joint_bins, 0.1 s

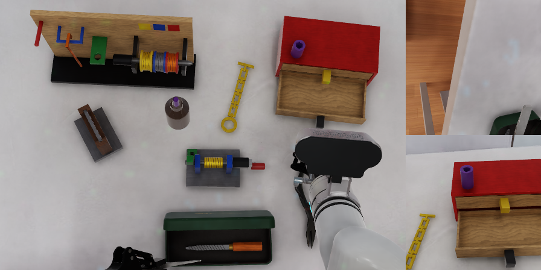R joints 33 106 -151 -93 -4 71 88, 386 -137 41, 62 -3 -78, -6 -100 -1, 28. L joints 1 -77 157 109 170 10 4, 190 93 58, 35 -62 -70, 94 20 29, 8. Camera 157 26 916, 26 2 -96, 7 -100 0

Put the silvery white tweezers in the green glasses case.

130 126 131 124 139 133 124 108 130 121 128 130 135 134 132 0
